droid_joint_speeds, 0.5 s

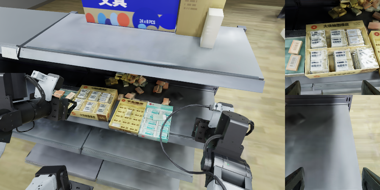R joints -8 42 41 -30 -5 -3, 277 -255 95, 86 -3 -52, -4 -100 0, 70. L joints 16 39 60 -60 14 12, 210 247 150, 80 -4 -60, -5 -100 0, 69. Camera -76 -99 557, 68 16 -72, 23 -97 0

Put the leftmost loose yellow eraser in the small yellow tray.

done
